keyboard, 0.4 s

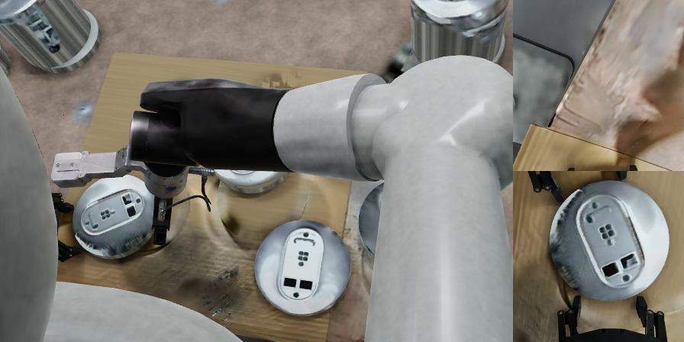R -300 856 340, -34 94 2, 5 -1 100, 69. L -451 851 322, 24 97 8, -29 0 96, 68. Camera 869, -16 89 42, 98 18 0

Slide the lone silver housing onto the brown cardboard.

R> a12 r2 x5 L> d12 w2 x4
